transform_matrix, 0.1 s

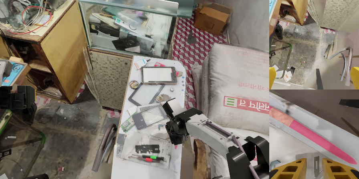R 225 -195 20, 0 0 -100, -95 -32 0, 18. L 269 352 332, 49 1 -87, 1 -100 0, 94. Camera 42 -14 839, 45 0 -89, 2 -100 2
right matrix: 0.322 -0.947 -0.003 0.225 -0.947 -0.322 -0.001 -0.195 0.000 0.003 -1.000 0.020; gripper: 0.018
left matrix: 0.871 0.013 0.490 0.269 0.010 -1.000 0.010 0.352 0.490 -0.004 -0.871 0.332; gripper: 0.094

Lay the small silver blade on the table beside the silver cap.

right matrix: 0.344 -0.939 -0.008 0.224 -0.939 -0.344 0.001 -0.194 -0.004 0.007 -1.000 0.012
